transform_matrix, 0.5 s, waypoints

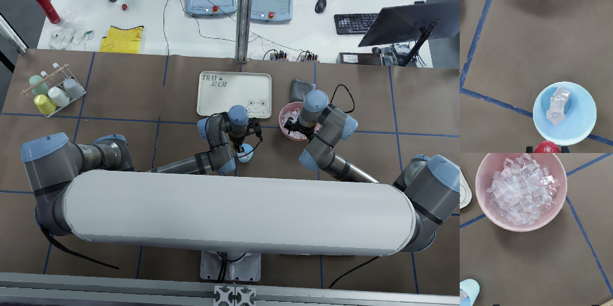R 429 -258 277, 0 0 -100, -44 -90 0, 88. L 444 -2 123, 0 0 -100, -94 -33 0, 30. Camera -173 14 1633, 36 1 -93, 4 -100 1
right matrix: 0.896 -0.445 -0.001 0.429 -0.445 -0.896 -0.002 -0.258 0.000 0.002 -1.000 0.277; gripper: 0.088
left matrix: 0.333 -0.943 -0.002 0.444 -0.943 -0.333 0.001 -0.002 -0.001 0.002 -1.000 0.123; gripper: 0.030

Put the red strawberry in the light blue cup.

right matrix: 0.896 -0.445 -0.001 0.429 -0.445 -0.896 -0.001 -0.258 0.000 0.001 -1.000 0.278
left matrix: 0.404 -0.915 -0.002 0.432 -0.915 -0.404 -0.001 -0.046 0.000 0.002 -1.000 0.129; gripper: 0.000
